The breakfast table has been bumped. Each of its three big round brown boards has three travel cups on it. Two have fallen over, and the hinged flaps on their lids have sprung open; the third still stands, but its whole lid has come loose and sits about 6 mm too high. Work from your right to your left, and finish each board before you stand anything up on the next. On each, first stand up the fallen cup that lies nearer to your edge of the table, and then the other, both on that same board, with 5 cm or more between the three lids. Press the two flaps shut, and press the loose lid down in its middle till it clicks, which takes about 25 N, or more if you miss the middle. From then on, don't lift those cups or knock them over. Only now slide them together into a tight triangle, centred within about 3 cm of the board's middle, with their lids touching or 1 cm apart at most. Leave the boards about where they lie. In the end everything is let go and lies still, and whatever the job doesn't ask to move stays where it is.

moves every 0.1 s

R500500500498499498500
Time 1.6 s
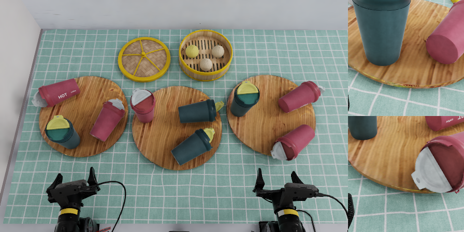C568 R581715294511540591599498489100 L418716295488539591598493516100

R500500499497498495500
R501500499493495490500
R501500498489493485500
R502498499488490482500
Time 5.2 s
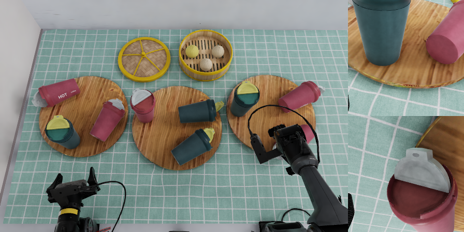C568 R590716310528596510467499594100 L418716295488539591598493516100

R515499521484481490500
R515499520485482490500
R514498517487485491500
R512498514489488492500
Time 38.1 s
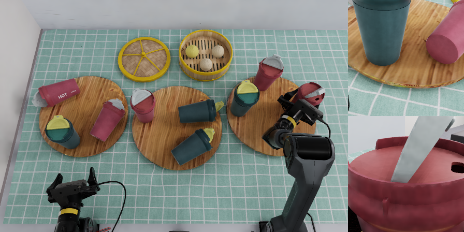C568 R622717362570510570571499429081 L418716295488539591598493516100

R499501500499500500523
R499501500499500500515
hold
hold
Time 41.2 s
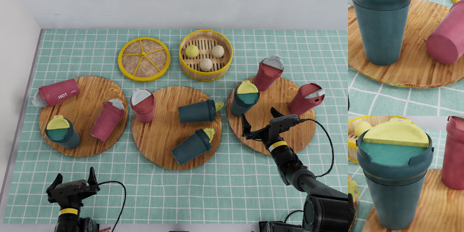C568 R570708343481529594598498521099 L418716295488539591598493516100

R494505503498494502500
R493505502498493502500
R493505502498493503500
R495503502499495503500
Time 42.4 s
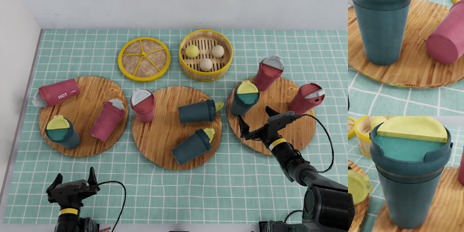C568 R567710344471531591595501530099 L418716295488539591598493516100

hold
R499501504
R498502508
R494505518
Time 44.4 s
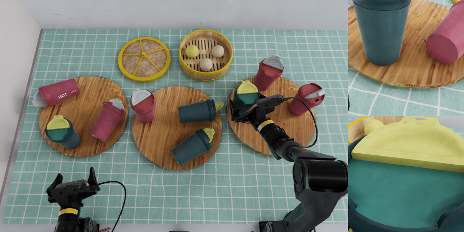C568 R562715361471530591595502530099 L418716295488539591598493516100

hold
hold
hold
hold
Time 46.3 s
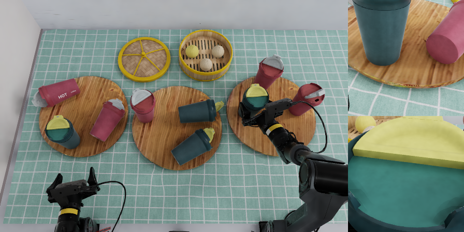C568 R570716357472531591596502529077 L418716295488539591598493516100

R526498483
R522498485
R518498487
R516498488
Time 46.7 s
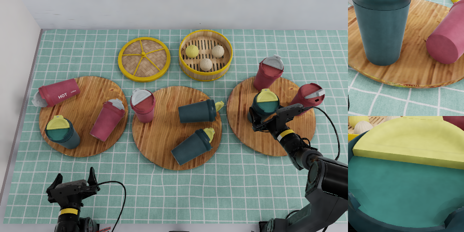C568 R578716353472531591596502529077 L418716295488539591598493516100

R513498490
R510497491
R508497492
R507498493
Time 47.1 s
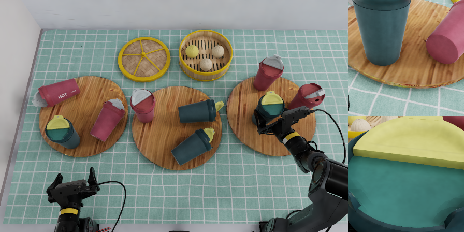C568 R581716351472531591596502529077 L418716295488539591598493516100

R507498493
R507498493
R506498494
R503498496
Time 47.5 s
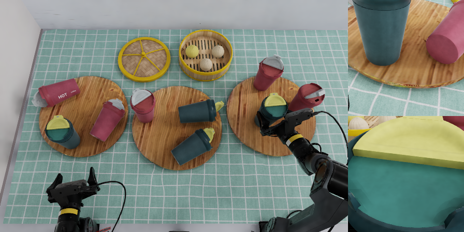C568 R584716349472531591596501529077 L418716295488539591598493516100

R501498497
R500498498
R500498498
R500498498
R500498498
R500498498
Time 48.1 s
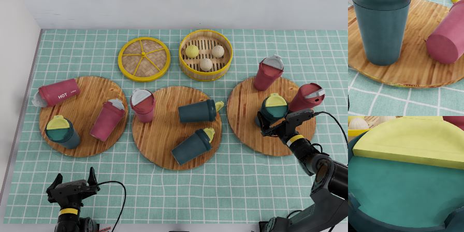C568 R584716349472531591596502529077 L418716295488539591598493516100

hold
hold
hold
hold
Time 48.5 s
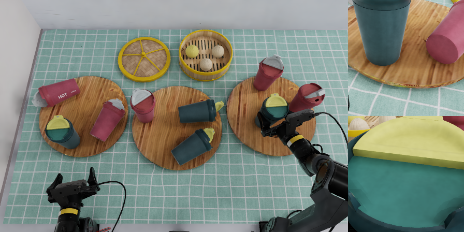C568 R584716348471531591596503529077 L418716295488539591598493516100

R500499500500499500523
R500499501500499500523
R501500501500500499515
R501502501
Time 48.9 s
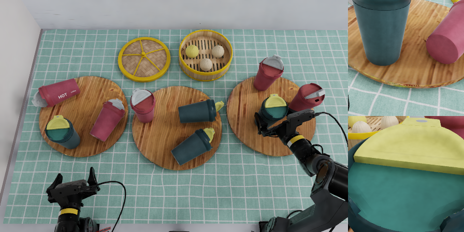C568 R584715348470530591595503530099 L418716295488539591598493516100

R501502501
R501503501
R501503501
R502499497
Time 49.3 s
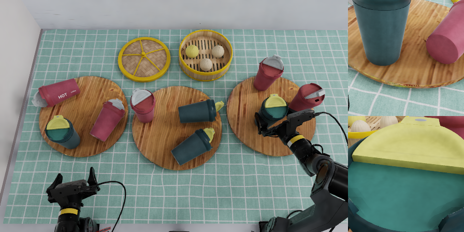C568 R584715348471530591595503530099 L418716295488539591598493516100

R503496493
R506490484498500500500
R508486475496500501500
R512481463493501501500
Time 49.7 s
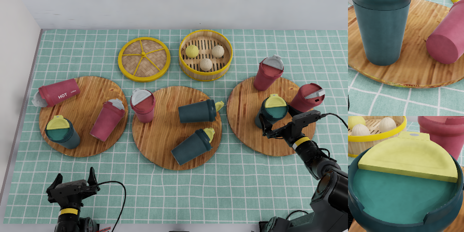C568 R586711345472530591596501530099 L418716295488539591598493516100

R516476456492502500500
R523476465495506493500
R527478477498510488500
R532480489501514484500
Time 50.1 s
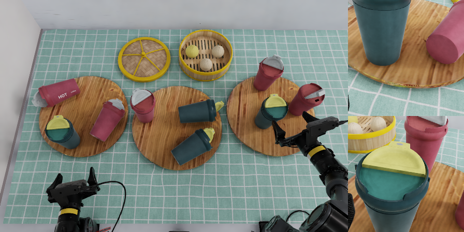C568 R594700334481535592597492524099 L418716295488539591598493516100

R535480495502516484500
R537478499503516483500
R539475501504517483500
R541470502505518483500
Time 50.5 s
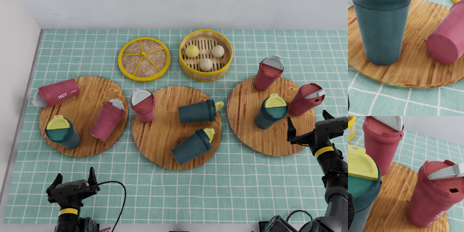C568 R605692333503534594596472507099 L418716295488539591598493516100

R541469502505518483500
R541468500504519484500
R541469498502520485500
R542471496500522488500
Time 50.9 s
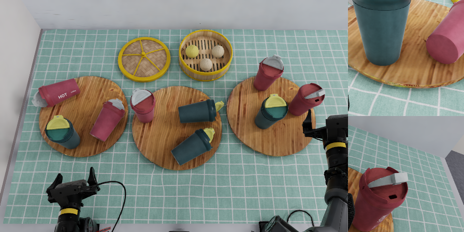C568 R618682333529528592588454486099 L418716295488539591598493516100

R542472494498522490500
R540479493494522494500
R537485493490522497500
R529496495486520503500
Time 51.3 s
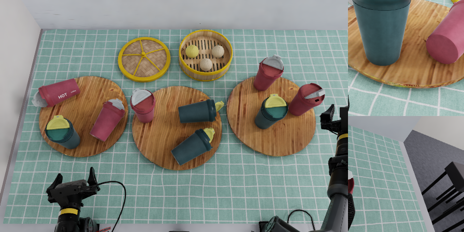C568 R631673331552530580578445470099 L418716295488539591598493516100

R523505498484518507500
R512519503480512513500
R503526507480508517500
R493528513480503519500
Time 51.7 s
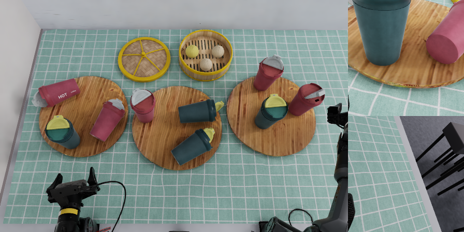C568 R635676332558550564580449468099 L418716295488539591598493516100

R487529516481501519500
R482528520482499520500
R479527522483497521500
R477525526485496522500
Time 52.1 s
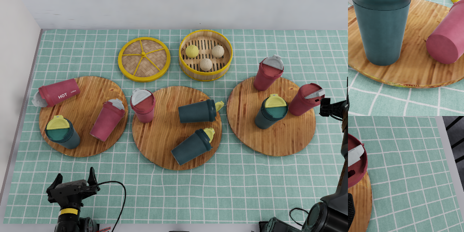C568 R631683339544572553590462477099 L418716295488539591598493516100

R475524527486495522500
R481518519491496516500
R483515518493496514500
R484513518494496513500
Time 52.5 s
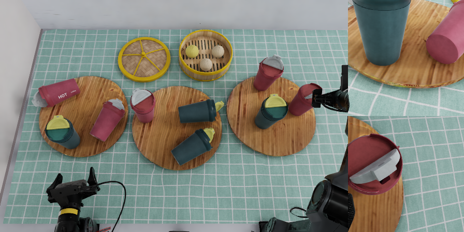C568 R625687345530582548595476483099 L418716295488539591598493516100

R485512519494496513500
R486512516495497512500
R489510513496497510500
R491508512497498508500
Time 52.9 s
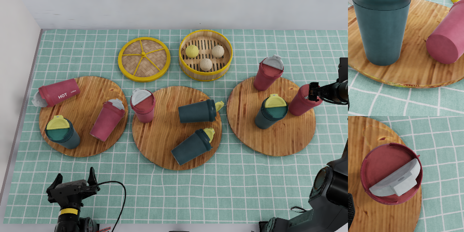C568 R622688351517588545598488487099 L418716295488539591598493516100

R492507511497498507500
R493507510497498507500
R493507509497498507500
R492508509497498507500
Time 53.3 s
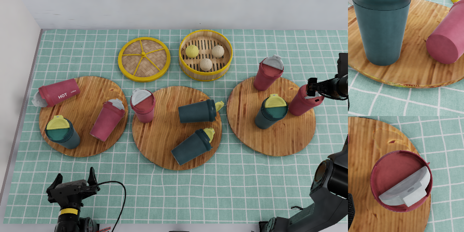C568 R620689355511589544599493488099 L418716295488539591598493516100

R494508507498499506500
R496507505498499504500
R497506503499499503500
R498505502
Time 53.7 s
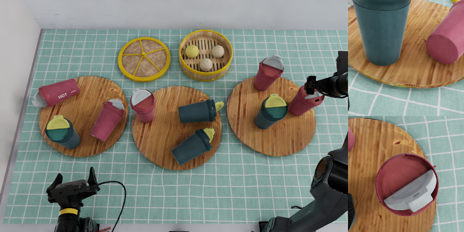C568 R619689356508590543599496489099 L418716295488539591598493516100

R498505501
R499506501
R499505500
R500503500
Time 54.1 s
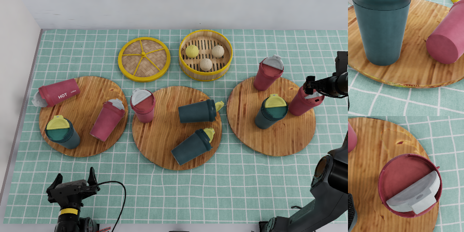C568 R619690356507590543599497489099 L418716295488539591598493516100

hold
hold
hold
hold
hold
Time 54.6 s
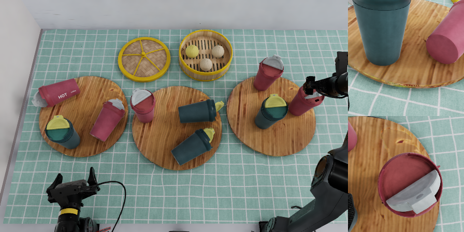C568 R619691356507590543599498489099 L418716295488539591598493516100

R500500501500500500460
R500501502500500500460
R500502505500500500460
R500503507500501500460
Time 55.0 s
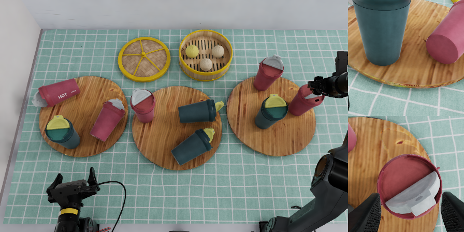C568 R619691357507590543599498489044 L418716295488539591598493516100

R499504509500501500460
R498504510499500500465
R499505509499500500481
R499506508
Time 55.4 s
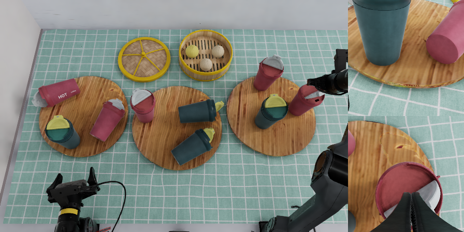C568 R620693360506590542599498490000 L418716295488539591598493516100

R500510504498501500500
R501512502
R503518495495501501500
R505524489493501501500
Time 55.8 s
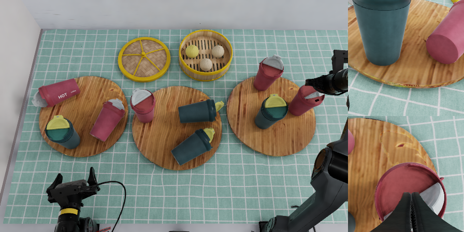C568 R620696360505591540599499490000 L418716295488539591598493516100

R507530486492501502500
R508532485493501502500
R506528491495500500500
R504524496
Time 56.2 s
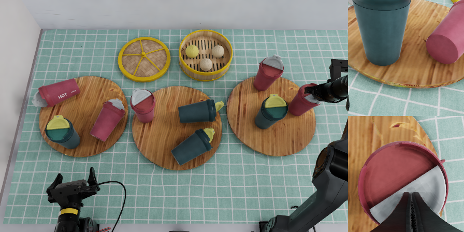C568 R621704356503594534599501489000 L418716295488539591598493516100

R503515500
R501511499
R500511497
R500511497
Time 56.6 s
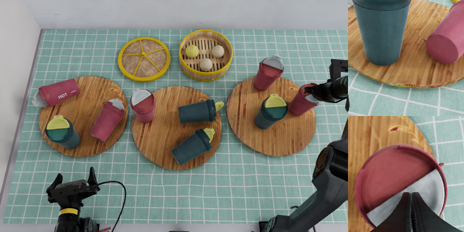C568 R622705357504593535599500489000 L418716295488539591598493516100

R500511496
R500511496
R499504497
R499496497
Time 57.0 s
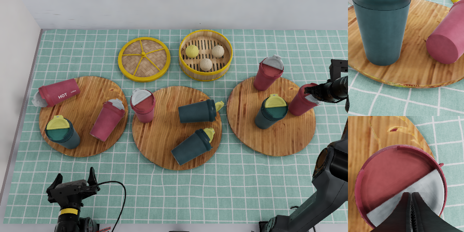C568 R622705357504593536599500489000 L418716295488539591598493516100

R493483503499500500500
R487471510500501499500
R477469517502502498500
R468471522505501498500
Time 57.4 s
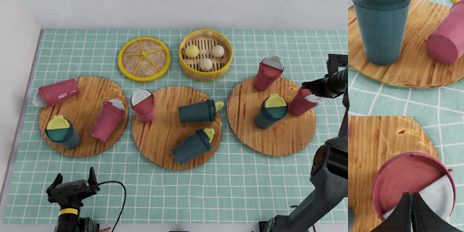C568 R617700360504594534599500489000 L418716295488539591598493516100

R467478522505501499500
R466480522506500499500
R465479522508499499500
R468478521508499499500
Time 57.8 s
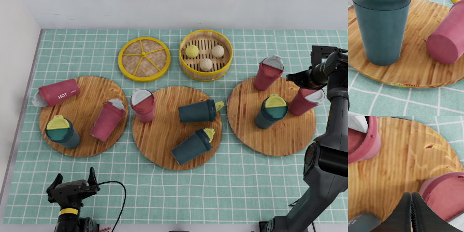C568 R605698366503593537600500491000 L418716295488539591598493516100

R469476523510499499500
R471474523510499499500
R474476522510500499500
R478478519509500499500
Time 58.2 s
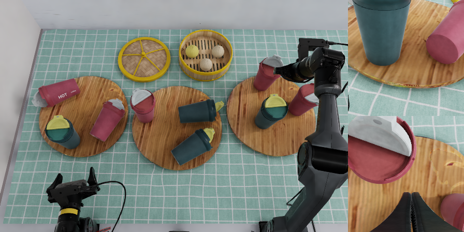C568 R596695372503591542600500493000 L418716295488539591598493516100

R483481516508501499500
R487482515507501499500
R490483513507502500500
R491483512506502500500
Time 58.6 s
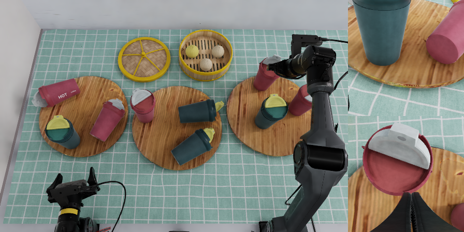C568 R591694375503589545600500493000 L418716295488539591598493516100

R492483511506502500500
R492483510506501499500
R492484510506501499500
R493484510506501500500
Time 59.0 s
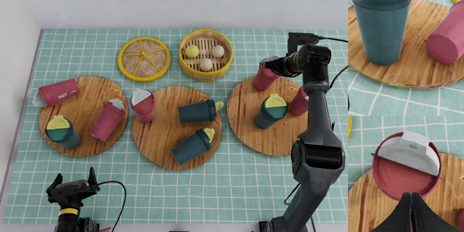C568 R589694377503588547600500492000 L418716295488539591598493516100

R496484509506501500500
R498484507505501500500
R499484505505501500500
R499484505505501500500
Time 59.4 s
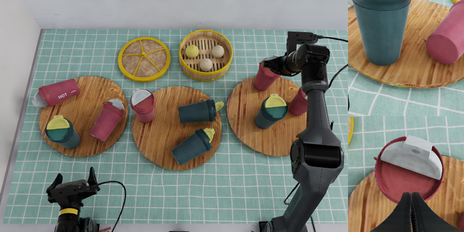C568 R588694378503588547600500492000 L418716295488539591598493516100

R499485504505501500500
R498485504504501500500
R499486503504501499500
R499488502503500499500
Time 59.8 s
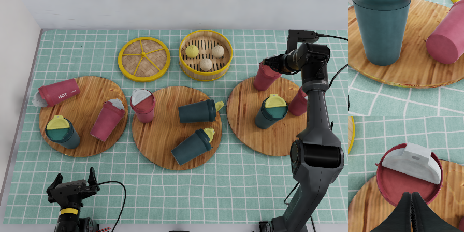C568 R588692379504587549600501491000 L418716295488539591598493516100

R500493500
R500494500
R500496499
R500497500
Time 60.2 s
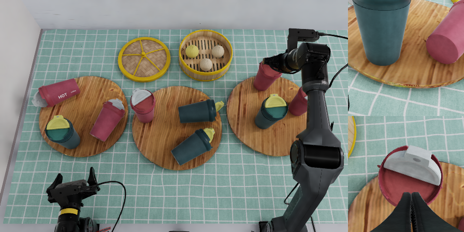C568 R588690380504586551600500491000 L418716295488539591598493516100

hold
hold
hold
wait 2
R501504503
